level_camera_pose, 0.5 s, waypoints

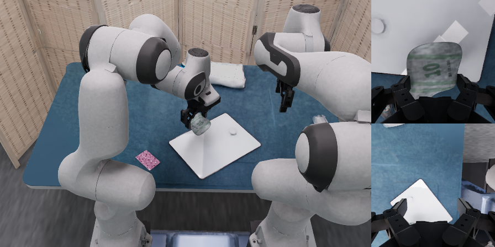R 307 792 855, 0 100 2, -4 2 -100, 85. L 40 1022 982, 0 100 -1, -76 -1 -65, 74. Camera 1098, 0 73 69, 100 0 0
R577698464500600502496502400085 L510755496500600499424499435074

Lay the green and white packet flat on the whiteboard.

L528768484500600500415500447034
